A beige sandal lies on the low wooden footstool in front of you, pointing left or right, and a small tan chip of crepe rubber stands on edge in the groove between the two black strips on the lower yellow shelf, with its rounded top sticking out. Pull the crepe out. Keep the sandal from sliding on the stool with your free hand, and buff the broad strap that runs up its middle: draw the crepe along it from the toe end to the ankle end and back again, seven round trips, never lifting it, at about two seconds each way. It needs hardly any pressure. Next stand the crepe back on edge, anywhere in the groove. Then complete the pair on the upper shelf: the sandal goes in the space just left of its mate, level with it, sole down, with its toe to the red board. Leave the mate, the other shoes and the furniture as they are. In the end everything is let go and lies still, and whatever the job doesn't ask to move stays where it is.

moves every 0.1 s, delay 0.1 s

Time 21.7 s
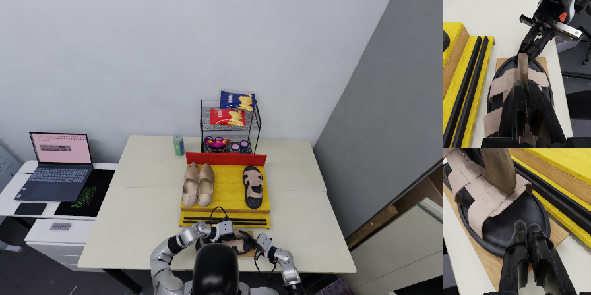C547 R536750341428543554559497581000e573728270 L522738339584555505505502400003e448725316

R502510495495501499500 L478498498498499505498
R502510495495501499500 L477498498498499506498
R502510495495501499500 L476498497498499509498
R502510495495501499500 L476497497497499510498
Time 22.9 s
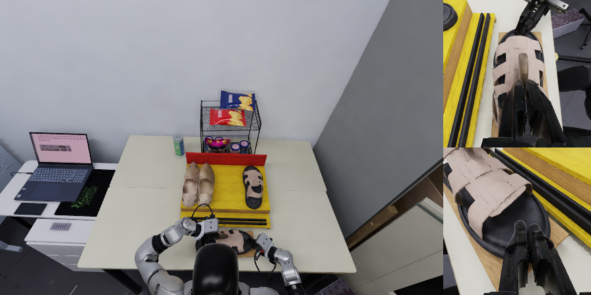C547 R536750341428543554559497581000e573728270 L504734338576565504505501400003e437716315

R502510495495501499500 L508504500498500501498
R502510495495501499500 L512505500
R502510495495501499500 L515506500
R502510495495501499500 L516508500499500499498
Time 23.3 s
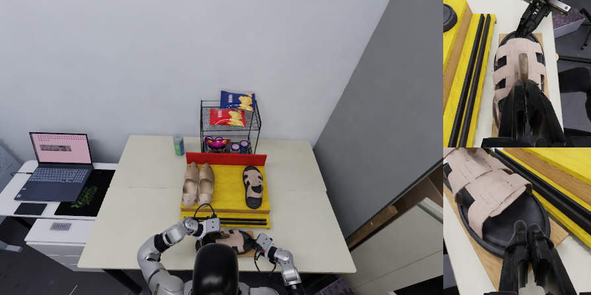C547 R536750341428543554559497581000e573728270 L507734338576565504505501400003e439717316

R502510495495501499500 L516508501500500496498
R502510495495501499500 L517507501501500492498
R502510495495501499500 L518506501500500492498
R502510495495501499500 L519505502500500494498
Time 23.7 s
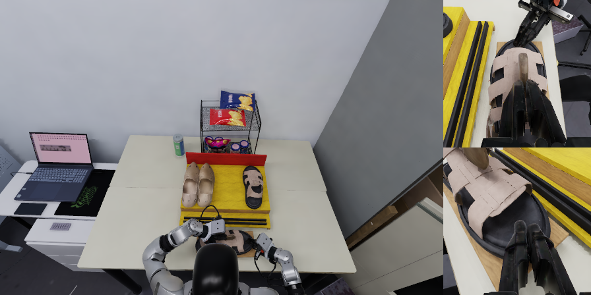C547 R536750341428543554559497581000e573728270 L513736338580560504505501400003e443721316

R502510495495501499500 L519507502500499496498
R502510495495501499500 L517507501500500496498
R502510495495501499500 L517506501500500497498
R502510495495501499500 L516505501
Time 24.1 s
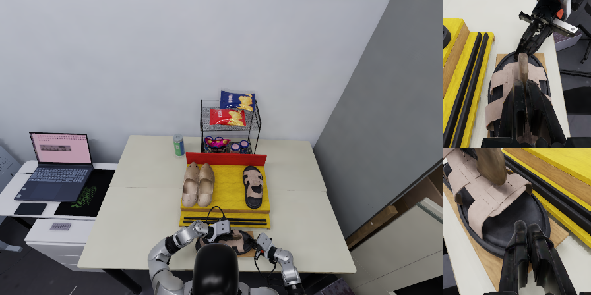C547 R536750341428543554559497581000e573728270 L520738338583555504505501400003e447724316

R502510495495501499500 L515504501499500499498
R502510495495501499500 L514503501499500499498
R502510495495501499500 L512503501500500499498
R502510495495501499500 L511503501
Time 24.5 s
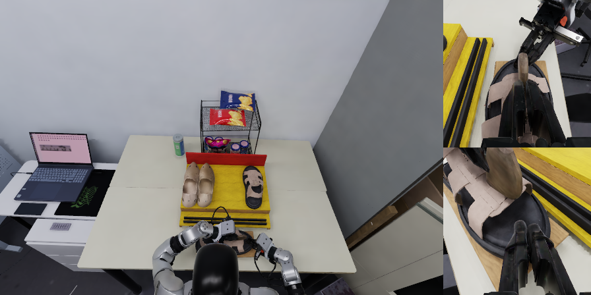C547 R536750341428543554559497581000e573728270 L525738339584554504505500400003e451726317

R502510495495501499500 L503503499
R502510495495501499500 L496502500
R502510495495501499500 L489501499
R502510495495501499500 L485500499499499502498
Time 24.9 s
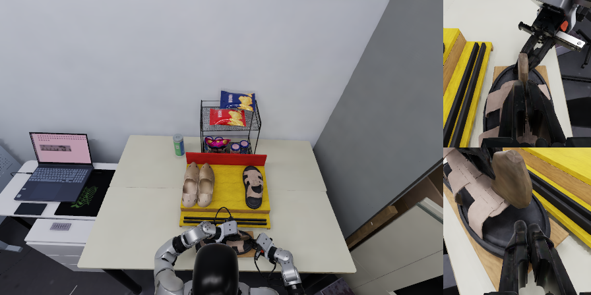C547 R536750341428543554559497581000e573728270 L527739338585553504504501400003e452726317

R502510495495501499500 L482500499498499502498
R502510495495501499500 L480500499498499503498
R502510495495501499500 L479498499499499503498
R502510495495501499500 L479497499499499504498
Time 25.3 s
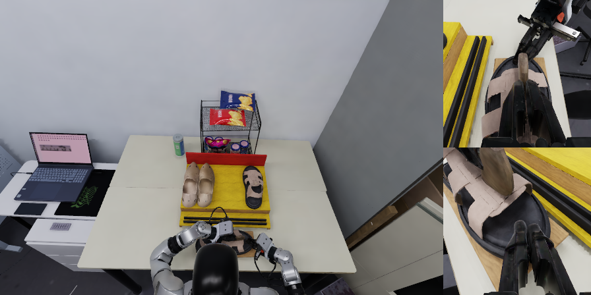C547 R536750341428543554559497581000e573728270 L522738338584554504504501400003e448725316

R502510495495501499500 L478497498499499505498
R502510495495501499500 L477498498498499506498
R502510495495501499500 L476497498498499508498
R502510495495501499500 L477497498497499510498
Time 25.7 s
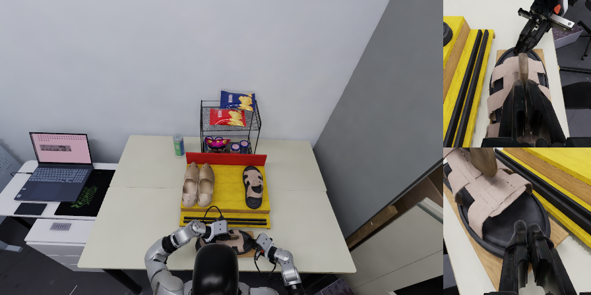C547 R536750341428543554559497581000e573728270 L515736338581558504504502400003e444722316

R502510495495501499500 L477497498497499509498
R502510495495501499500 L479496498497499506498
R502510495495501499500 L481496498
R502510495495501499500 L482496498499499501498
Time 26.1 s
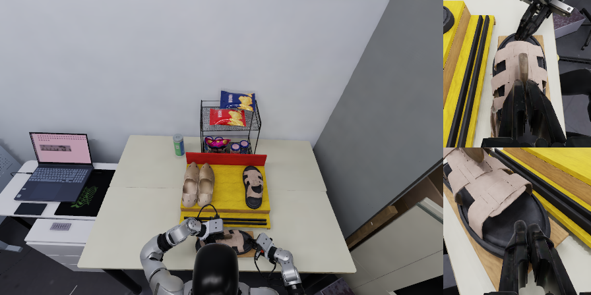C547 R536750341428543554559497581000e573728270 L509735338576565504504501400003e440718316

R502510495495501499500 L484497498
R502511495495501499500 L485498498499499499498
R502511495495501499500 L492501499498499500498
R502510495495501499500 L501502500
